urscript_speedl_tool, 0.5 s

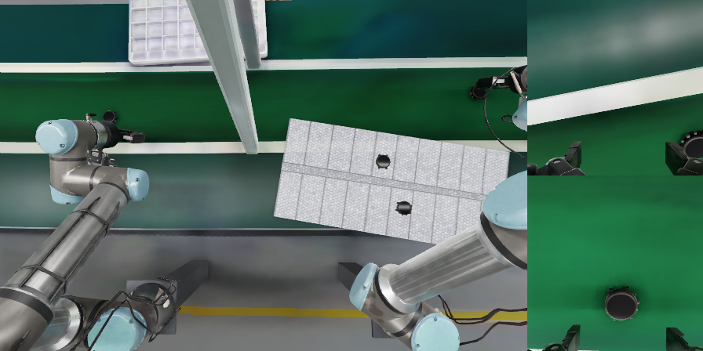R 696 928 405, 0 96 29, -100 0 0, 87. L -455 918 255, 6 96 29, -98 0 21, 88. Camera 993, -3 99 13, 100 3 0

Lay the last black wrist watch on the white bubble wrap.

speedl(in_tool([0.000, 0.001, 0.000, 0.00, 0.00, 0.00]), a=5) # right
rq_move(1) # right
speedl(in_tool([-0.063, 0.118, 0.026, -0.06, 0.00, -0.21]), a=5) # left
rq_move(1) # left
